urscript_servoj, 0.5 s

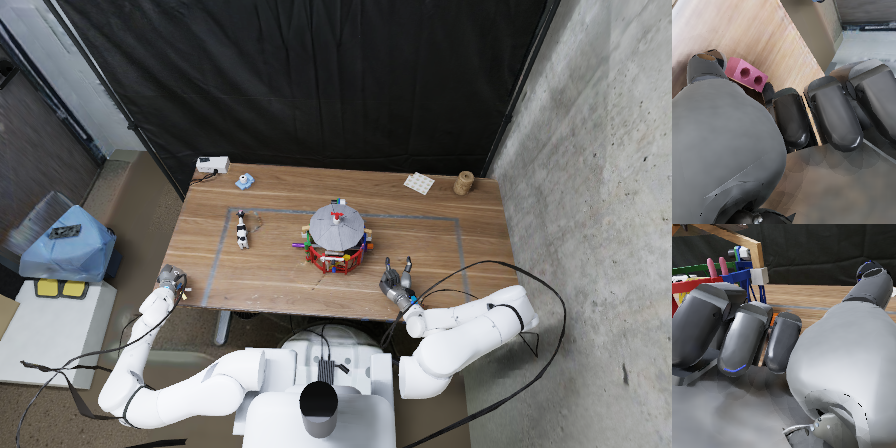R joints 33 -62 -157 -121 -159 14 55, 483 -224 122, 88 12 45, -24 -72 65, 83, tips -85 -118 230, -81 -215 229, -31 -138 134, -12 -143 127, 7 -146 125. L joints 104 66 -22 -92 65 -5 -6, 359 650 17, -6 59 -80, 100 10 0, 46, tips -56 144 221, -56 202 222, -18 147 127, 0 153 117, 17 159 112. Camera -125 -11 1378, 51 2 -86, 5 -100 1
servoj([0.5721, -1.0863, -2.7385, -2.1191, -2.7808, 0.2443, 0.9545]) # right
rq_move(35) # right
set_thumb([-0.085, -0.118, 0.230]) # right
set_index([-0.081, -0.215, 0.229]) # right
set_middle([-0.031, -0.138, 0.134]) # right
set_ring([-0.012, -0.143, 0.127]) # right
set_little([0.007, -0.146, 0.125]) # right
servoj([1.8097, 1.1488, -0.3859, -1.6045, 1.1326, -0.0950, -0.1001]) # left
rq_move(132) # left
set_thumb([-0.056, 0.144, 0.221]) # left
set_index([-0.056, 0.202, 0.222]) # left
set_middle([-0.018, 0.147, 0.127]) # left
set_ring([0.000, 0.153, 0.117]) # left
set_little([0.017, 0.159, 0.112]) # left

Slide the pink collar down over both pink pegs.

rq_move(29) # right
set_thumb([-0.084, -0.118, 0.230]) # right
set_index([-0.081, -0.215, 0.230]) # right
servoj([1.7905, 1.1554, -0.3681, -1.5879, 1.1312, -0.1010, -0.0947]) # left
rq_move(255) # left
set_thumb([-0.053, 0.150, 0.220]) # left
set_index([-0.053, 0.194, 0.221]) # left
